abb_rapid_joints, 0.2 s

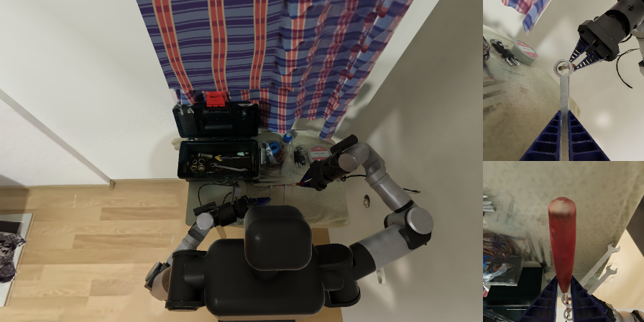R joints -54 -81 33 -105 -111 81 36, 351 -209 145, 0 40 -92, -100 0 0, 17. L joints -1 31 -27 -119 103 34 125, 298 -61 114, 36 -93 2, -67 -24 70, 10. Camera -28 55 1185, 43 -1 -90, -3 -100 -1
T_ROB_R: MoveAbsJ [-53.5,-81.4,32.7,-104.6,-111.2,80.8,36.2], vmax, fine, tool0;
T_ROB_R: g_MoveTo 17.4;
T_ROB_L: MoveAbsJ [-1.4,30.6,-26.7,-118.6,103.3,33.6,125.2], vmax, fine, tool0;
T_ROB_L: g_MoveTo 10.1;

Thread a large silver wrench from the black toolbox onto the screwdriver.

T_ROB_R: g_MoveTo 0.0;
T_ROB_L: MoveAbsJ [-2.9,27.3,-28.7,-117.7,98.0,32.9,122.3], vmax, fine, tool0;
T_ROB_L: g_MoveTo 0.0;
